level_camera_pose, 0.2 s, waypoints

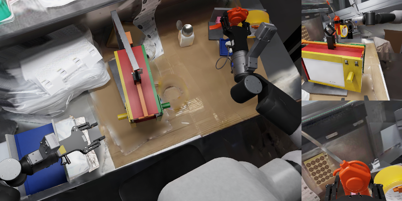R 273 855 522, -3 13 99, 93 36 -2, 60. L -169 919 157, 80 35 49, 50 6 -86, 41. Camera 1077, 0 96 27, 100 0 0
R568714380497513599593536498060 L458730289580535549550506414041

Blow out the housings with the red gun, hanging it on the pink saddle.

R569713386496513599593536499019 L458730289580535548550506413042
